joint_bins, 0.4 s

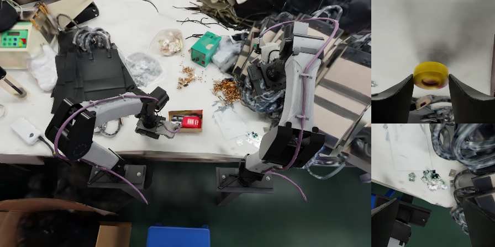R joints -11 81 94 -84 -11 -29, 251 -295 250, 35 12 -93, 34 -94 0, 86. L joints -36 83 47 -53 -1 70, 192 164 38, 1 0 -100, -96 27 -1, 46. Camera -198 -39 838, 47 3 -88, 4 -100 -2

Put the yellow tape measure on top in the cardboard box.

128 128 128 128 128 128 254 92 163 191 91 128 126 88
